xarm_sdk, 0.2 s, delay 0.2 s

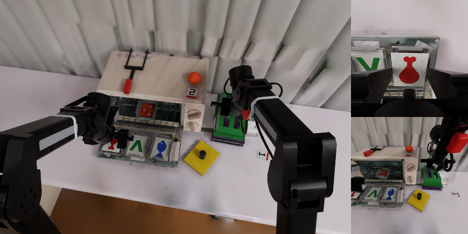R 518 -143 108, 35 -3 -94, 8 100 0, 32. L 363 256 87, 24 0 -97, 1 100 0, 59. Camera 47 -2 793, 53 8 -84, 14 -99 0
right.set_servo_cartesian([518.3, -142.7, 107.8, -179.8, 20.7, 175.7])
right.set_gripper_position(325)
left.set_servo_cartesian([363.3, 256.1, 87.4, -179.8, 14.2, 179.7])
left.set_gripper_position(603)

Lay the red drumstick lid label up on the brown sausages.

right.set_servo_cartesian([518.3, -142.6, 108.0, -179.8, 20.7, 175.8])
right.set_gripper_position(311)
left.set_servo_cartesian([363.6, 255.7, 87.3, -179.9, 14.7, 179.8])
left.set_gripper_position(746)
